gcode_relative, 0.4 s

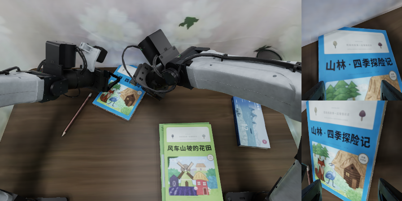R 357 14 78, 30 44 -85, -30 -80 -52, 63. L 405 124 68, 49 -60 -63, -54 -78 32, 61. Camera 56 -3 565, 45 -2 -89, -2 -100 1

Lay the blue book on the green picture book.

T1 G91 G1 X5.3 Y5.7 Z-14.3 A-0.9 B0.8 C-0.7 S63.6
T2 G91 G1 X8.6 Y5.7 Z-11.2 A0.2 B0.7 C-1.0 S61.7
